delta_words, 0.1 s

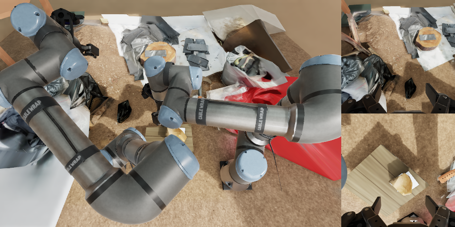R 12 805 405, 18 97 -17, 67 1 74, 88. L -326 586 572, 2 88 48, 100 -2 -1, 88. Camera 1002, 2 88 48, 100 -2 0

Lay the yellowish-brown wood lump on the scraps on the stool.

R left 2 up 7 away 2 tipaway 2 tipleft 2
